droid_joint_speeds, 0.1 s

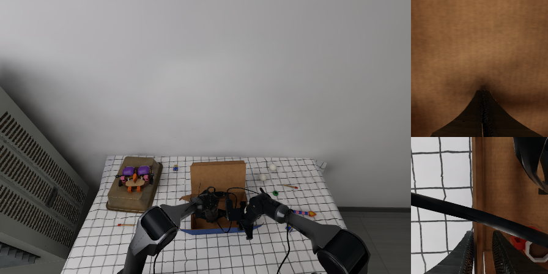R joints 36 92 -53 12 48 -67, 221 -97 86, -1 20 -98, 100 7 0, 16. L joints -44 116 -71 -6 43 -43, 270 16 15, 3 -9 -100, 5 -99 9, 0. Camera -67 48 936, 69 1 -73, 1 -100 0

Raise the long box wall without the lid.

[0.00, 0.00, 0.01, -0.01, -0.01, 0.00, 0.84, 0.02, 0.03, -0.04, -0.05, 0.04, 0.04, 1.00]
